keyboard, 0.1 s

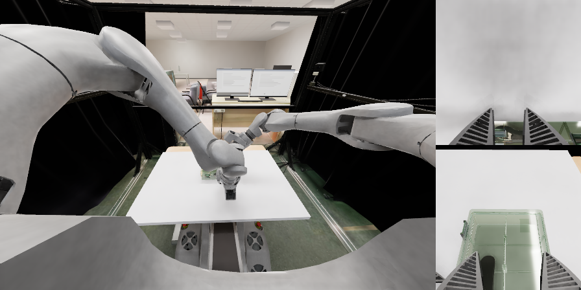R 4 483 545, -65 76 -1, -3 -1 100, 81. L 44 519 433, -1 87 50, -100 0 -2, 38. Base. Camera 548, 0 55 84, 100 0 0

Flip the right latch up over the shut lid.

R> d1 x1 L> r5 w2 z2
